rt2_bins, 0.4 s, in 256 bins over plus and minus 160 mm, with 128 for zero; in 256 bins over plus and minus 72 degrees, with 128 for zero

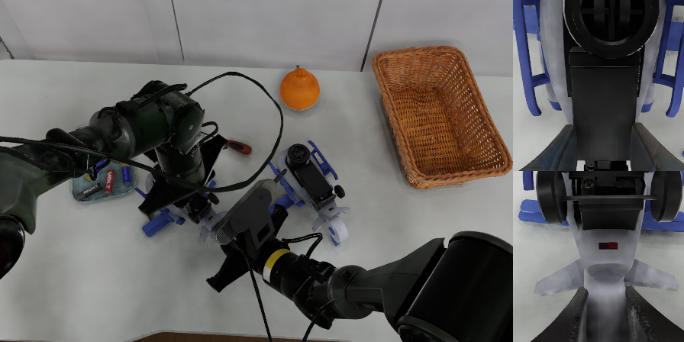R 279 75 67, 49 67 -56, 80 -59 0, 16. L 317 127 114, -1 -1 -100, 81 -59 0, 30. Camera 16 0 761, 48 4 -88, 7 -100 0

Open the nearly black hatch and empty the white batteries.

0 129 129 129 128 127 128 255 130 131 133 128 128 128 185
